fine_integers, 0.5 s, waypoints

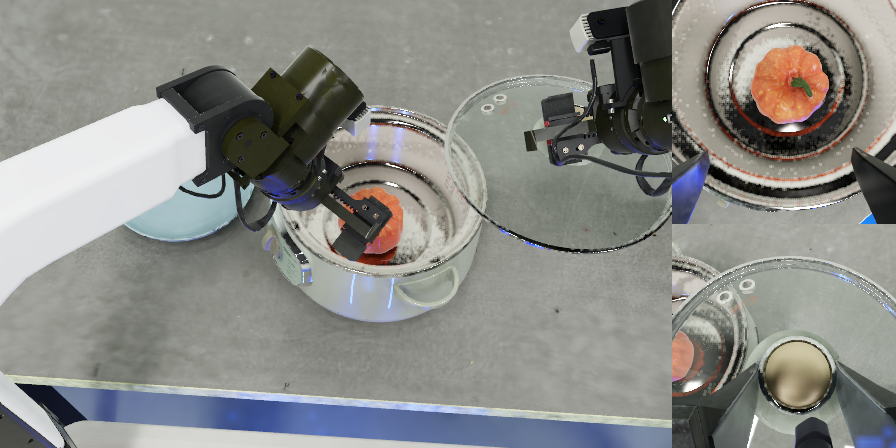R 325 -194 255, 59 17 -79, 28 -96 1, 45. L 274 42 170, 32 -26 -91, -63 -77 0, 88. Camera -114 14 753, 53 3 -85, 6 -100 1
32504,-19423,25534,-28632,-4197,-9814,4498,27436,4215,16965,27675,-9918,6068,8780

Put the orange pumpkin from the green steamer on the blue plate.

32967,-22016,26744,-28560,-3245,-10627,2406,29049,1848,15912,27677,-10926,4966,8780
